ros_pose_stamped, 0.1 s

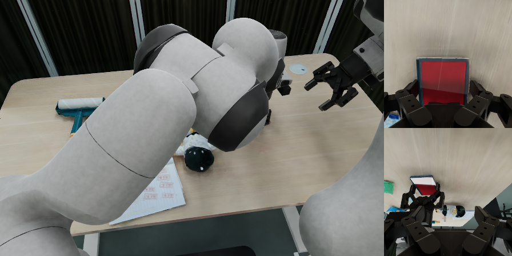R 479 -367 162, -9 70 -71, -99 -14 -1, 85. L 549 -222 11, 0 0 -100, -98 -21 0, 85. Camera -138 40 740, 67 -4 -74, -7 -100 -1
right_pose: {position: {x: 0.4785, y: -0.3673, z: 0.1616}, orientation: {x: -0.698, y: 0.606, z: 0.286, w: 0.252}}
right_gripper: {position: 0.0848}
left_pose: {position: {x: 0.5486, y: -0.2224, z: 0.0108}, orientation: {x: -0.778, y: 0.628, z: 0.000, w: 0.002}}
left_gripper: {position: 0.0848}

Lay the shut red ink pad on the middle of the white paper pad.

right_pose: {position: {x: 0.4785, y: -0.3673, z: 0.1615}, orientation: {x: -0.698, y: 0.606, z: 0.287, w: 0.251}}
right_gripper: {position: 0.0850}
left_pose: {position: {x: 0.5510, y: -0.2232, z: 0.0116}, orientation: {x: -0.779, y: 0.627, z: -0.001, w: 0.000}}
